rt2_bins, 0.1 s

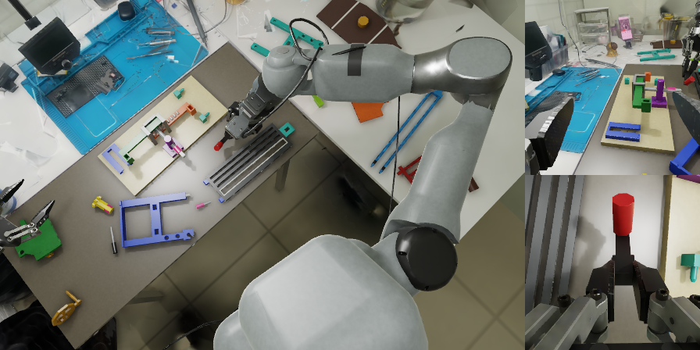R 472 -106 49, 18 43 -89, 91 28 31, 17. L 526 328 213, 41 -90 -17, -91 -42 0, 79. Camera 98 34 1074, 22 -14 -96, -55 -84 0

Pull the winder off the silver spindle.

0 130 120 126 138 137 110 255 128 128 128 128 128 128 52
